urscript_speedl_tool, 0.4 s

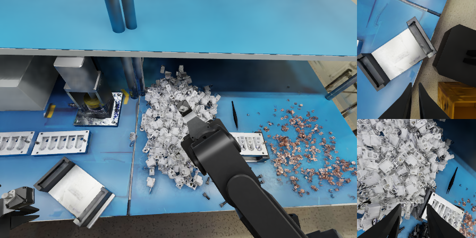R 95 402 187, 6 82 57, 80 -38 46, 35. L -273 420 1, 31 94 14, 41 0 -91, 9. Camera 553, 7 86 51, 100 -8 0

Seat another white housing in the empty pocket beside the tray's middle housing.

speedl(in_tool([0.065, -0.088, -0.022, 0.11, -0.21, -0.49]), a=5) # right
rq_move(163) # right
speedl(in_tool([0.000, 0.000, 0.000, 0.00, 0.00, 0.00]), a=5) # left
rq_move(232) # left
